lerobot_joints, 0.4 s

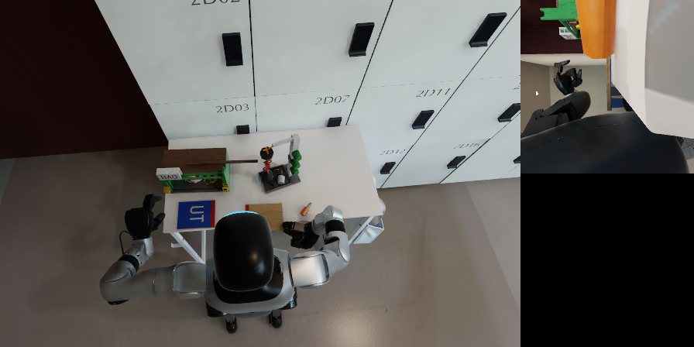R joints -17 -35 10 32 70 87 -7, 206 -119 3, 29 96 -1, -1 0 -100, 34, tips -16 64 127, -17 107 125, -50 44 58. L joints -3 82 -53 7 -3 -16 76, 269 289 131, 69 -38 -61, 65 -4 76, 46, tips 12 56 125, 13 110 132, 46 41 54. Camera -126 -34 1085, 46 -1 -89, -7 -100 -2
{"right_j1.pos": -16.6, "right_j2.pos": -35.3, "right_j3.pos": 9.7, "right_j4.pos": 32.2, "right_j5.pos": 70.0, "right_j6.pos": 87.1, "right_j7.pos": -6.6, "right_grip.pos": 36, "right_thumb_x.pos": -15.7, "right_thumb_y.pos": 64.2, "right_thumb_z.pos": 127.4, "right_index_x.pos": -16.9, "right_index_y.pos": 107.0, "right_index_z.pos": 125.3, "right_middle_x.pos": -50.2, "right_middle_y.pos": 44.1, "right_middle_z.pos": 58.4, "left_j1.pos": -3.1, "left_j2.pos": 82.1, "left_j3.pos": -53.3, "left_j4.pos": 7.1, "left_j5.pos": -2.8, "left_j6.pos": -16.1, "left_j7.pos": 75.8, "left_grip.pos": 48, "left_thumb_x.pos": 11.9, "left_thumb_y.pos": 55.5, "left_thumb_z.pos": 124.7, "left_index_x.pos": 13.3, "left_index_y.pos": 109.9, "left_index_z.pos": 131.6, "left_middle_x.pos": 46.0, "left_middle_y.pos": 40.6, "left_middle_z.pos": 54.3}

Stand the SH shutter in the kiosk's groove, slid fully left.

{"right_j1.pos": -16.9, "right_j2.pos": -35.7, "right_j3.pos": 13.9, "right_j4.pos": 32.3, "right_j5.pos": 83.4, "right_j6.pos": 84.0, "right_j7.pos": -17.8, "right_grip.pos": 32, "right_thumb_x.pos": -15.7, "right_thumb_y.pos": 63.9, "right_thumb_z.pos": 127.5, "right_index_x.pos": -16.9, "right_index_y.pos": 107.1, "right_index_z.pos": 125.3, "right_middle_x.pos": -50.2, "right_middle_y.pos": 44.1, "right_middle_z.pos": 58.4, "left_j1.pos": -3.1, "left_j2.pos": 82.1, "left_j3.pos": -53.3, "left_j4.pos": 7.1, "left_j5.pos": -2.8, "left_j6.pos": -16.1, "left_j7.pos": 75.8, "left_grip.pos": 53, "left_thumb_x.pos": 11.8, "left_thumb_y.pos": 55.8, "left_thumb_z.pos": 124.7, "left_index_x.pos": 13.2, "left_index_y.pos": 109.4, "left_index_z.pos": 131.5, "left_middle_x.pos": 46.0, "left_middle_y.pos": 40.6, "left_middle_z.pos": 54.3}
